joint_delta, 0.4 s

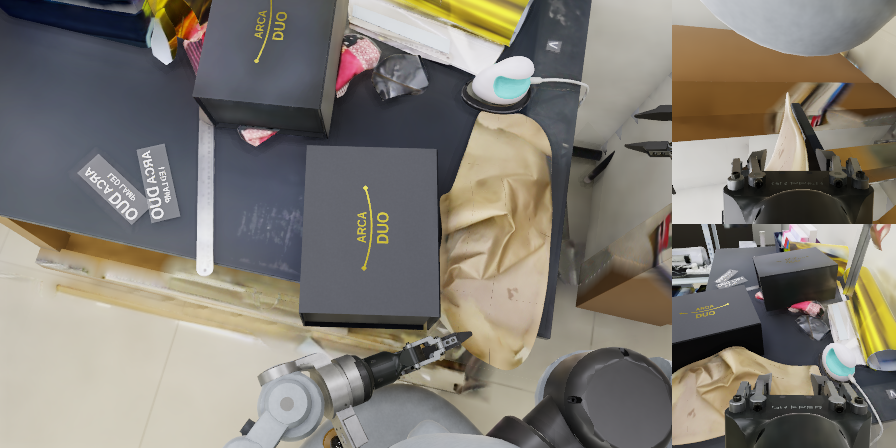R joints -154 51 121 96 49 -12 -78, 168 -596 270, 70 33 -64, 43 -90 0, 47. L joints 44 -64 47 -106 63 -32 14, 122 -252 57, -33 -89 -30, 11 28 -95, 60. Camera 150 -17 1091, 23 -20 -95, -66 -75 0

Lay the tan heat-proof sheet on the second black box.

R500500500500500500500499 L474468550528497541489499
